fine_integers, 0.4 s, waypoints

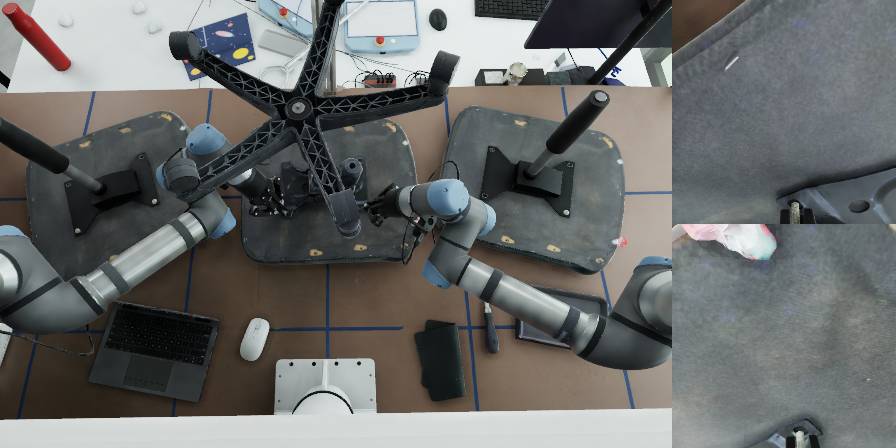R 522 -128 99, 25 47 -84, -86 51 3, 12. L 524 122 84, -25 -47 -84, 86 -51 3, 13. Camera 124 -29 1131, 32 0 -95, -2 -100 0
52248,-12836,9921,-12873,22983,4101,1233,52428,12164,8424,24015,13509,-6708,1286

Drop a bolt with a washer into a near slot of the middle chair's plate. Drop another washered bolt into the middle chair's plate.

52162,-12728,9345,-12884,22973,4100,0,52427,12166,7857,24013,13518,-6715,0
